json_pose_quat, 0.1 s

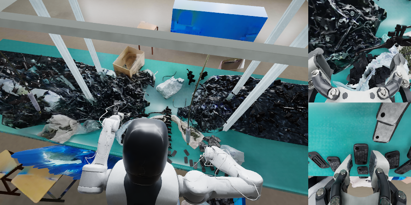R 243 -441 13, 0 0 -100, -14 -99 0, 34. L 554 243 223, 79 -12 -60, -15 -99 0, 120. Camera -102 -49 1362, 56 3 -83, 7 -100 1
{"right": {"position": [0.243, -0.441, 0.013], "rotation": [0.000, 0.998, -0.069, 0.001], "gripper": 0.034}, "left": {"position": [0.554, 0.243, 0.223], "rotation": [0.035, 0.891, -0.067, 0.448], "gripper": 0.120}}

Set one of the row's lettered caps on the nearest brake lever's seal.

{"right": {"position": [0.242, -0.441, 0.011], "rotation": [0.000, 0.998, -0.065, 0.001], "gripper": 0.016}}
